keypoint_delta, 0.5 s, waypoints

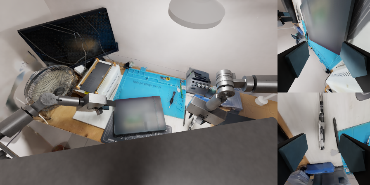R 308 689 233, 0 100 0, -85 0 53, 56. L -158 657 296, 73 66 20, -67 74 3, 58. Base. Head -9 60. Camera 769, 0 87 50, 100 0 0

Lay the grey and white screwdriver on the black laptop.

R505561498492500505510500495 L500500500503497500497503500 B500500500 E500499
